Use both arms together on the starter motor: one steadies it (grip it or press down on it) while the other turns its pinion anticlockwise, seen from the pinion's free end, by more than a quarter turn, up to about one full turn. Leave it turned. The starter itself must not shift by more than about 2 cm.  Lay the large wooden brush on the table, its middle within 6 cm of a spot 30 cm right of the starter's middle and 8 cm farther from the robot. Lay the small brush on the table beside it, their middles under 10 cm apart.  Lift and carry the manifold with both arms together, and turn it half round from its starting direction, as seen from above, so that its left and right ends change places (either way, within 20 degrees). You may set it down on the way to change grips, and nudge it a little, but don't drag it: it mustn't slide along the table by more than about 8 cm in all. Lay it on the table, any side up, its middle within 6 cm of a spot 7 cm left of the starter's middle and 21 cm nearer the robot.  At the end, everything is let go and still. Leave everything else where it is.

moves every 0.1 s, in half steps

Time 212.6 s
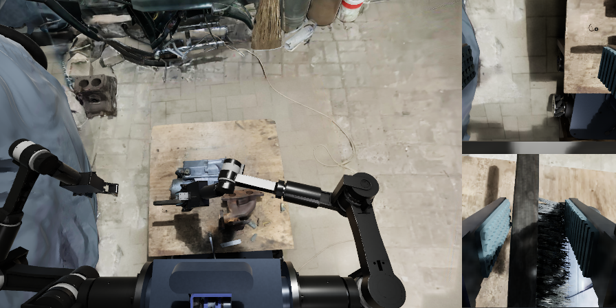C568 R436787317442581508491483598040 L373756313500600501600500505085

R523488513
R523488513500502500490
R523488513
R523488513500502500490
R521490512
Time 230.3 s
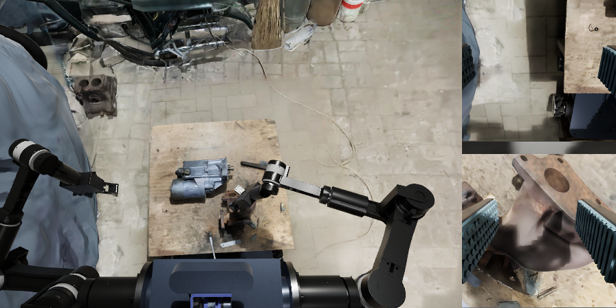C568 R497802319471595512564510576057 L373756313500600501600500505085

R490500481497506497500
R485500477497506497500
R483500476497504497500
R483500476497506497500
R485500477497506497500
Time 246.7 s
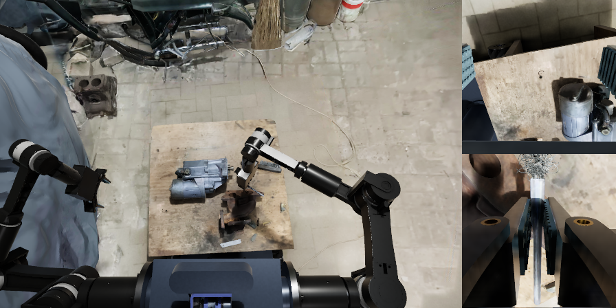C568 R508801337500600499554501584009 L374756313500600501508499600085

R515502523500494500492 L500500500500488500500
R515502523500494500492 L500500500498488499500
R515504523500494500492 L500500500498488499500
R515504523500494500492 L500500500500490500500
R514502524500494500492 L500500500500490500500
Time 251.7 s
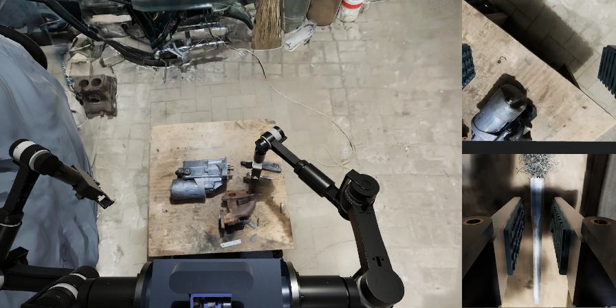C568 R520831357499600499519501598021 L374756313500600501431500572085

R500500500500500500507
hold
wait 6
R500496500 L511504499
R500494497 L523510498
R500492497 L525512497
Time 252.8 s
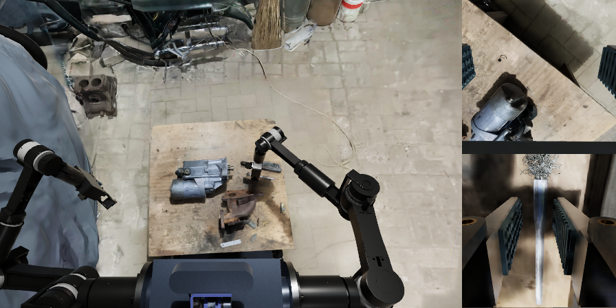C568 R520831356499600499519501598024 L376757313500600501430499572085

R501492498 L525512497
R501492498 L524510499
R500494497 L524510499500498500494
R501494498 L525510497500496500494
R501492498 L525512497501496498495
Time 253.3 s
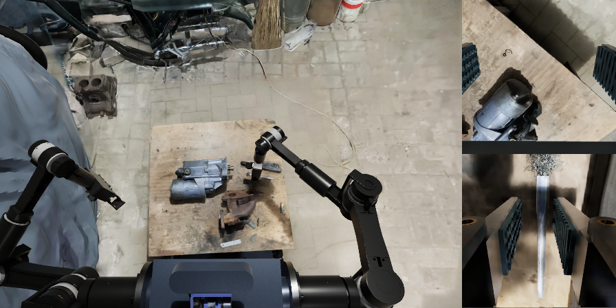C568 R520829356500600499519501598024 L383760313500600502429499570079

R500492497 L525512497501496498500
R500494497 L525510497500496500500
R500494497 L525510497502496501500
R501494498 L525512497502494501500
R500494500 L517508498
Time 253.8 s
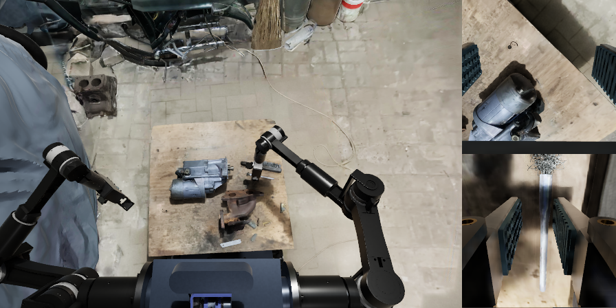C568 R520827356500600499519501598024 L390762312500600503425498566078

R500494497 L517508498500498500495
R500494497 L524510499503494500495
R501492498 L527510499503494500495
R501492496 L525510497500494500500
R501492496 L525512497500494500500
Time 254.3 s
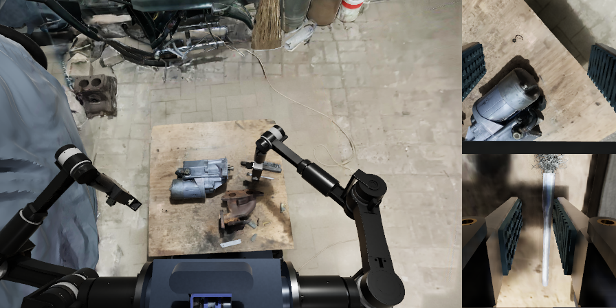C568 R520825355500600499519501598024 L396765312500600504421498562073

R500492497 L524512499503496500500
R500492497 L524512499503496500500
R500494497 L520508498
R501496496501500498507 L520508498500496500494
R502494494500498497507 L523510498500492500494
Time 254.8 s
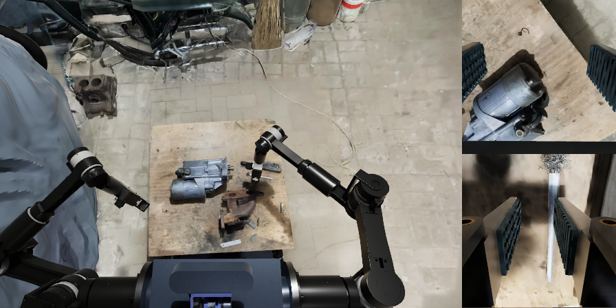C568 R520824353500600499519501598026 L402768311500600505418497557070

R502494494500498497506 L525510497502494501495
R499494494 L525512497503496500500
R499494494500498497500 L525512497501496498500
R501494496 L524510499500494500500
R499494494500500497500 L525510497502494501500
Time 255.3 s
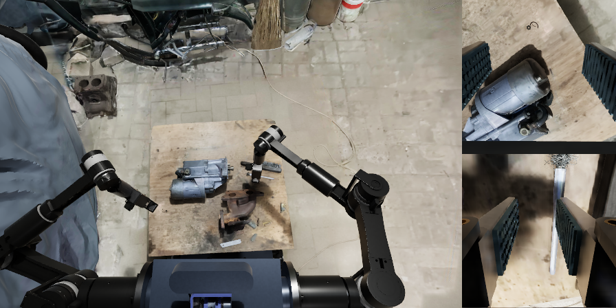C568 R520822352502600499518501598028 L408770310500600506415496553067

R501494496 L520508498
R501496496500498497508 L518508500501496498495
R502496494501498496508 L523510498501494498495
R501496493501498496506 L525512497500496500495
R499496494 L525512497502494501500
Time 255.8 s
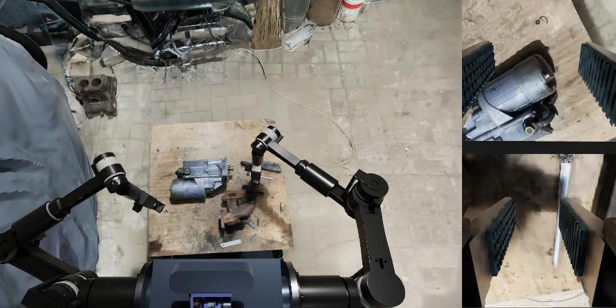C568 R521821350505600499517500599033 L415773310499600507412496548062

R499494494500500497500 L525512497503494500500
R501494493498498496500 L527510499501496498500
R501496493 L525510497500494500500
R499496494500500497500 L518508497
R499496494501500496508 L520508498503498500494
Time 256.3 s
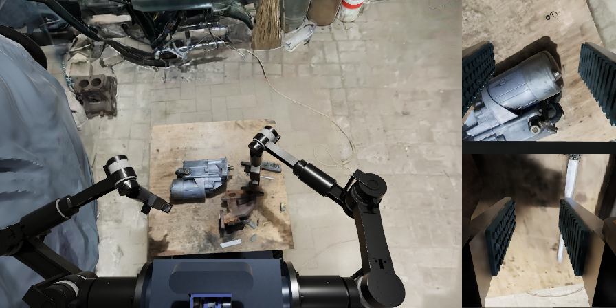C568 R521820349508600499516500599034 L421776309499600509410496543061

R501496493500498497508 L524510499503494500494
R501496493500498497506 L524512499500494500495
R501496493 L527512496500496500500
R501496493500498497500 L525512497501494498500
R501496493 L525510497501494498500
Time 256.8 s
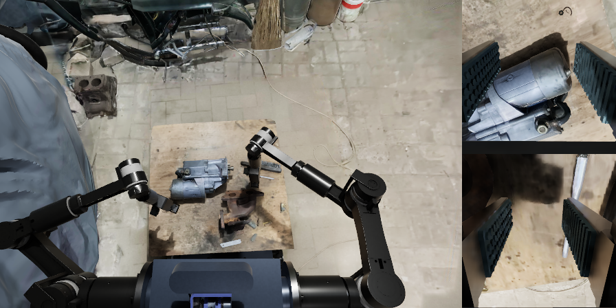C568 R521819347511599499514500599038 L427779309499600510407496538055

R502496494501498496500 L525510497503496500500
R501498496 L520508498502498501500
R499498494500500497508 L520508498500496500495
R501496493498500496508 L524510499501494498495
R501496493500498497506 L525512497503494500495
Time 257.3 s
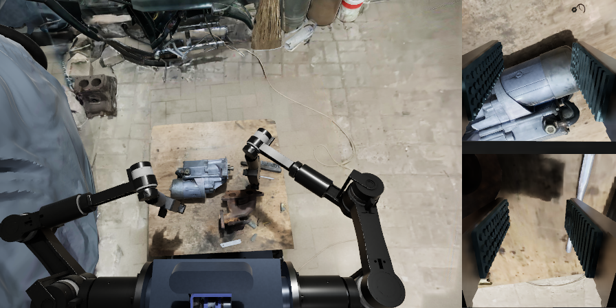C568 R521818345514599498514500599042 L433781308499599511406495533051

R501496493500498497500 L525512497503494500500
R501496493 L525512497500496500500
R501496493500498497500 L525512497500496500500
R501498493501498496500 L525510497501494498500
R499498494 L520508498
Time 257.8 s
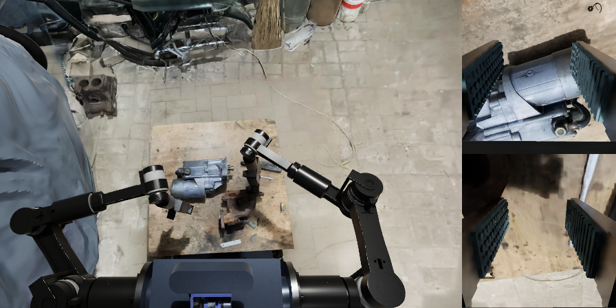C568 R522817343517599499512499599043 L440784308499599513404496527050

R499498494500500497508 L520508498500496500494
R501496493498500496508 L524510499503494500494
R501496493498498496506 L525512497503494500500
R501498493 L525512497
R501498493500498497500 L525510497501496498500
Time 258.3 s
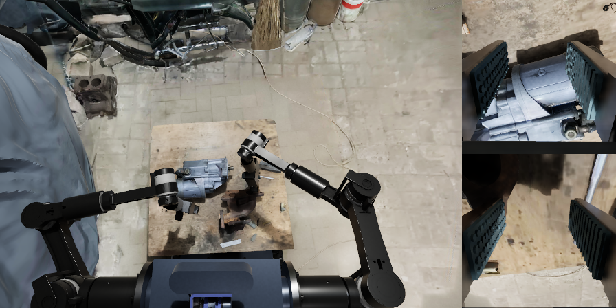C568 R522816341520598498511500599048 L446787307499599514403496522044

R501496493 L527510496501494498500
R499496492500498497500 L525512497500494500500
R502498494 L520508498
R501498493500500497507 L520508498503496500500
R499498492500500497507 L523510498503494500500
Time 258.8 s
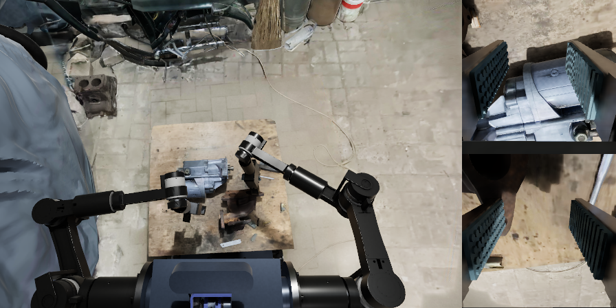C568 R522815339523597498510500599050 L453790307499599515401496516044

R501496493500498497506 L525512497501494498500
R501496493500498497500 L525512497501494498500
R501496493500498497500 L525510497500496500500
R501498493499498494500 L527510496501494498500
R501498493 L527512496503494500500
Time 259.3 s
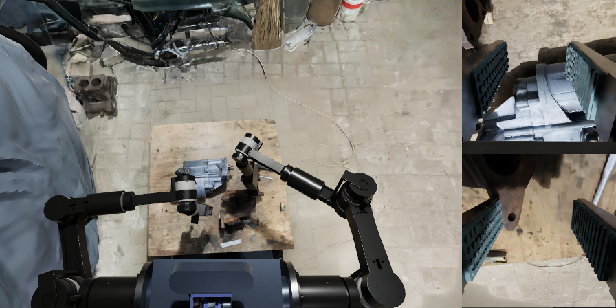C568 R522814338526597498508500600052 L458792307499599516401497511044

R499498494 L518508497
R501498496500500497500 L520508498500496500500
R501496493 L524510499501494498500
R499496492500498497500 L527512496501494498500
R501496493 L527512496501494498500
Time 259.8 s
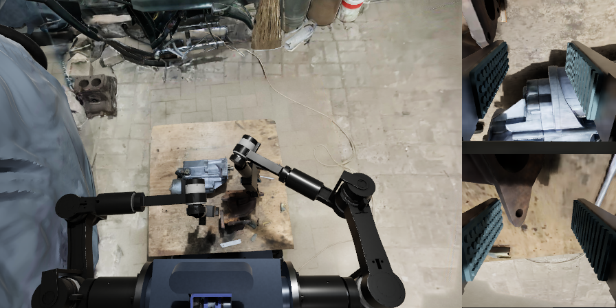C568 R522813336528596498508500600052 L465795306498598518400498505044

R502498491500498497500 L527510496501496498500
R502498491498498496500 L525510497501496498500
R501496493 L523510498501494498500
R499498494500500497500 L518508497
R501498496 L518508497502496501500
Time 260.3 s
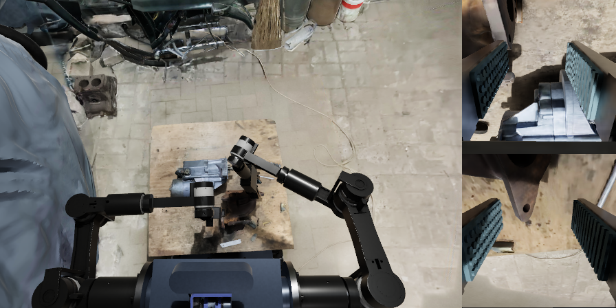C568 R523812334531595498507500600052 L471798305499598519400499500044

R499498494500498497500 L517508498
R501498496 L517508498501498498500
R499498494 L514506499501496498500
R501498496500500497500 L513506497
R500500497 L513506497500498500500
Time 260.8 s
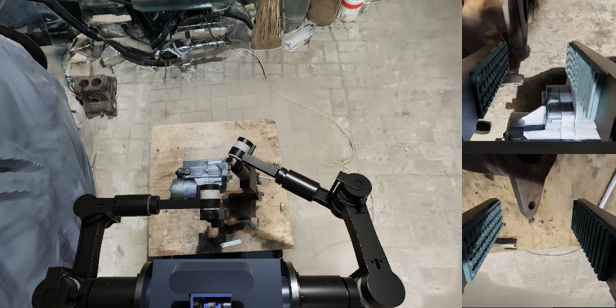C568 R523812333533594498506500600052 L475799305498598520400499497044

R498500496 L511504499
R501498496 L511504499500498500500
L508504499
R501498498500498497500 L508504499501498498500
L508502499
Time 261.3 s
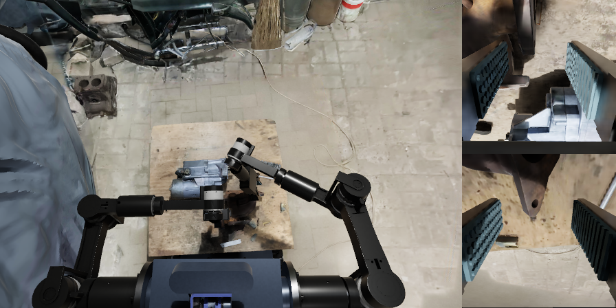C568 R523812332534594498506500600052 L478800305498598520400500495044

R500500497 L507502498
L506504499500498500500
L506502499
R500498500 L504502498
R500498497 L503502500
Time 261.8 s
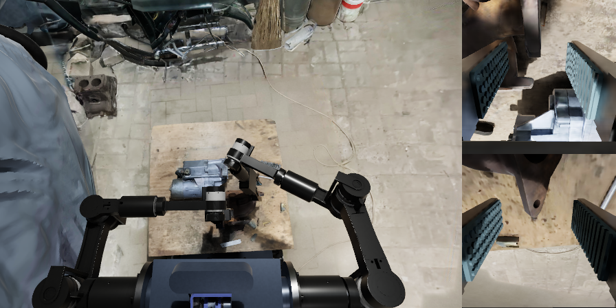C568 R523812332534594498505500600052 L479801305499598520400500494044

L504502501500498500500
L506502499
L504502498
R500500497500500497500 L503502500
L506502499500498500500
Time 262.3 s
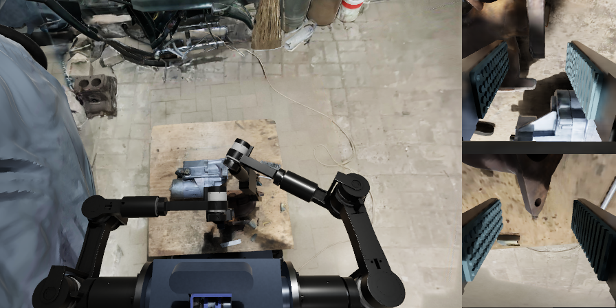C568 R523811332535594498505500600052 L480802305498598520400500493044

R500498497 L506502499
L504502498
L503502500
hold
hold
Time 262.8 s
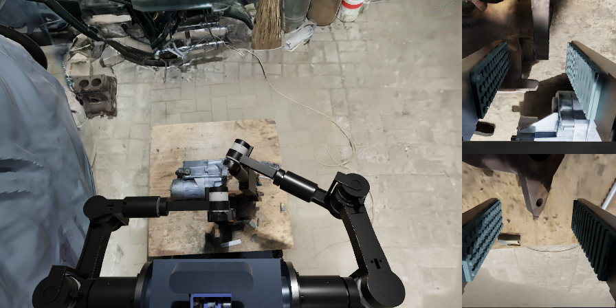C568 R523811331535594498505500600052 L481802305498598520400500492044

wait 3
R501510498 L499508502
R503518500 L497516503
R504520501 L497518503
R504518501 L497516503
R503516500 L497514503
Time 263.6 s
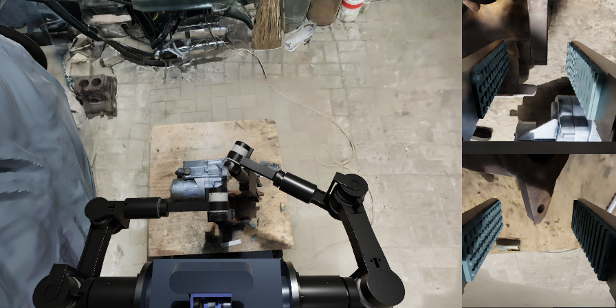C568 R524815331535594498505500600052 L481806305498598520400500492044

R503514500 L497512503
R503514500 L496510502
R503510500 L497508500
R503508500 L499508502
R500510500 L500508503
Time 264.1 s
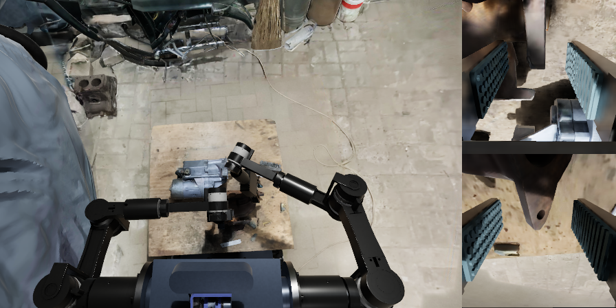C568 R525818331535594498505500600052 L480808306498598520400500492044

R500510500 L500508503
R501508498 L499506502
R501506498 L500506500
R502506501 L502506501
R502506501 L500504500
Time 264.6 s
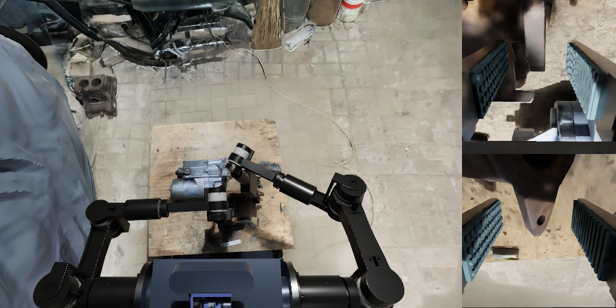C568 R525820331535594498505500600052 L480810306498598520400500492044

R500506500 L499504502
R500504500 L500504503
R500504500 L500504500
R500506500 L500504500
R500506500 L499504502
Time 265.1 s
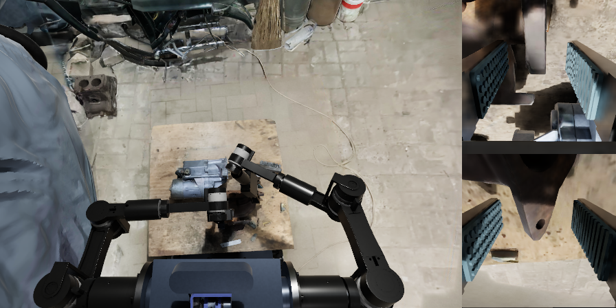C568 R525822331535593498506500600052 L480811306498598520400500492044

R501504498 L500504500
R502504501 L502504501
R502504501 L500504503
R500504500 L499504502
R500506500 L500504500
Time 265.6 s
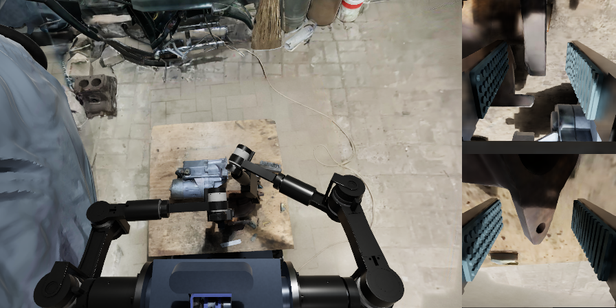C568 R525823331535594498505500600052 L480812307498598520400500492044

R501506498 L500504500
hold
R500500500500500500460 L500500500502498501460
R499500502500500500460 L500500500500498500460
R500500500500500500460 L500500500500500500468
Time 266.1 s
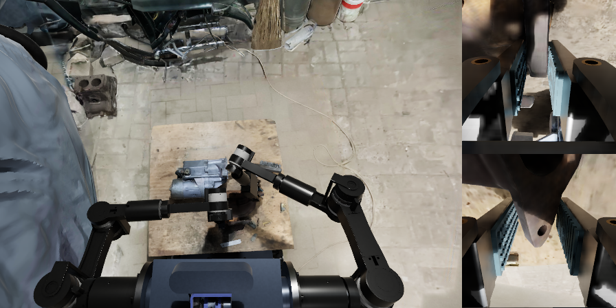C568 R525823331535593498506500600029 L480812307498598521400500490015

R500500500500500500472 L499500502502502501486
R500500503500500500472 L500500500500502500486
R500500500500498500472 L502500501500500500486
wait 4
R500488500 L500488500
R500476500 L500476500
R500480500 L499482502
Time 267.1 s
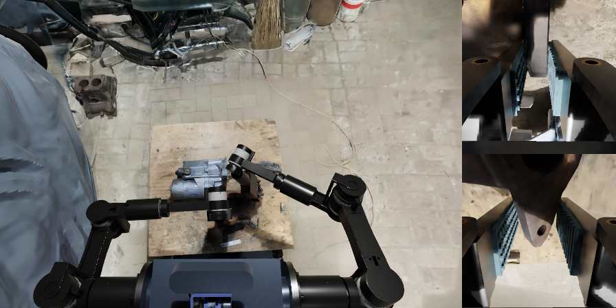C568 R525821331535594498505501600029 L479810307497598520400499491015

R500480497500504500490 L499482502501502498490
R501476493500506500490 L496474499500504500490
R502472491500506500490 L494472501500504500490
R501474493500506500490 L496474502501504498490
R500478487500510500490 L493478502500508500490
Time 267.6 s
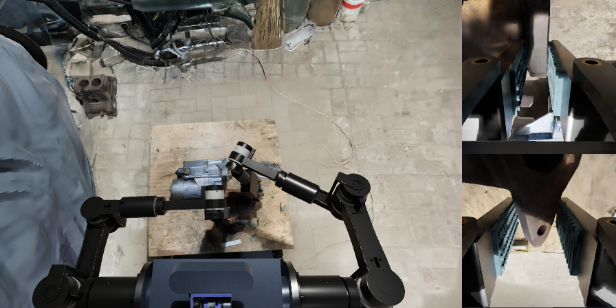C568 R525815328535594496510501600029 L478804307498598521400499496015

R498480480500514500490 L489482504500512500490
R499480479501514498490 L487482503500512500490
R498484483501512498490 L489484501500510500490
R496490479500514500490 L490490502501512498490
R496492473500516500490 L486494504500514500490
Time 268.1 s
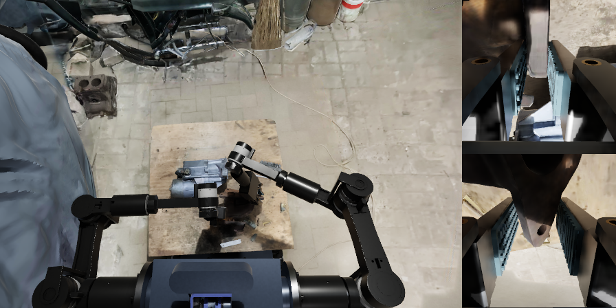C568 R524811324534594492521501598029 L475800308501598521400499507015

R497494472498516499490 L486494504498514499490
R496494473498518499490 L487494503498516499490
R498494483500512500490 L490496502500510500490
R498498483500512500490 L492498504500508500490
R495500475500516500490 L490500502500514500490
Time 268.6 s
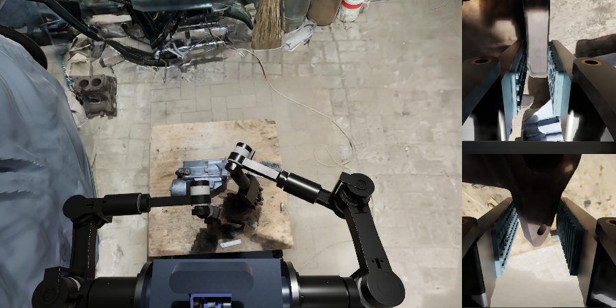C568 R523810317533594486535501594029 L472799309504598520402499522015

R494498472500518500490 L487500503500516500490
R494498472500518500490 L489500504501516498490
R497498482501512498490 L493500502500510500490
R497500482500510500490 L493500502500508500490
R493500477500516500490 L490500502500514500490
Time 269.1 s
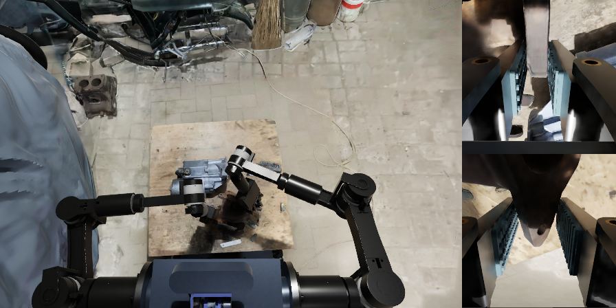C568 R521810311531594483546501589029 L470799309506598520406499533014

R493498474500518500490 L489498504500516500490
R491498472498518499490 L491498505498516499490
R495500481498512499490 L493500502498510499490
R495500481501510498490 L493500502500510500490
R492498475501516498490 L495500503500514500490
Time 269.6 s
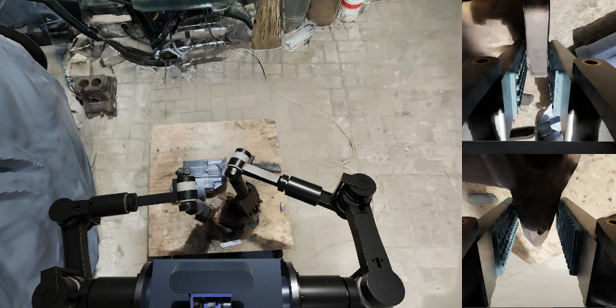C568 R519810304528593478559501581029 L467799310510598518412500548014

R490498474500518500490 L493500505500516500490
R490500474500516500490 L492500504500516500490
R494500482500512500490 L493500502500510500490
R494498482500512500490 L495500503500510500490
R490498477498516499490 L495500503500514500490
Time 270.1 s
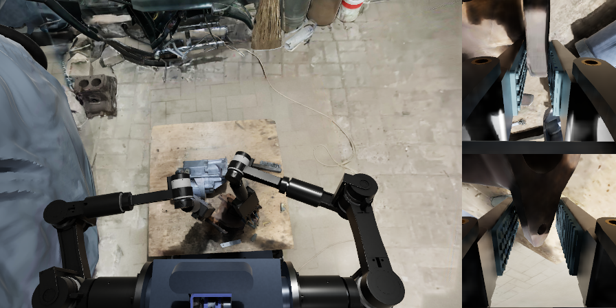C568 R516810300525594475568501573029 L466799311512598517418500558014

R489500476498518499490 L495498503500516500490
R489500473500518500490 L495498503500516500490
R492498481501512498490 L496500502500510500490
R491498482501512498490 L496500502498510499490
R488500477500516500490 L496500505498516499490
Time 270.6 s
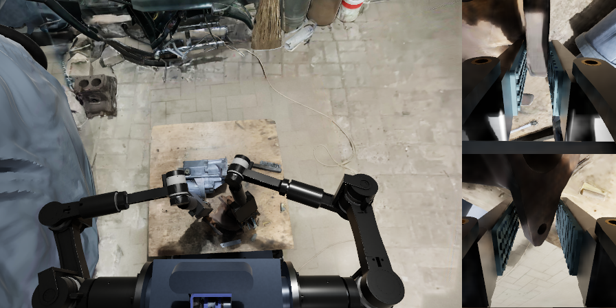C568 R512810293521593471579501561028 L465799312515598515428500570014

R486500476498516499490 L496500505500516500490
R488498477498518499490 L495500503500516500490
R491498482500512500490 L497500503500512500490
R491500482500512500490 L497500503500512500490
R486500479500516500490 L497500503500516500490
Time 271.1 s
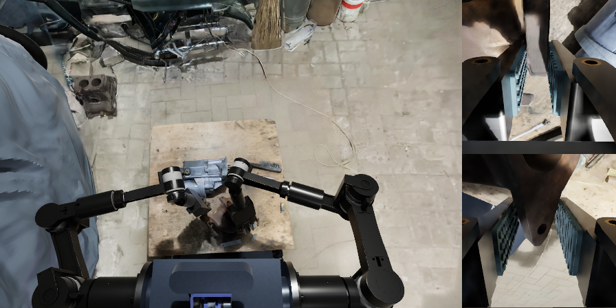C568 R509810288517593469586501550028 L464799313517598513438500579014

R485498477501518498490 L497500503499516502490
R485498477500518497490 L497500503499516502490
R490500484498512499490 L496498502500512500490
R490500484500512500490 L499498502500512500490
R485498480500516500490 L499500504500516500490
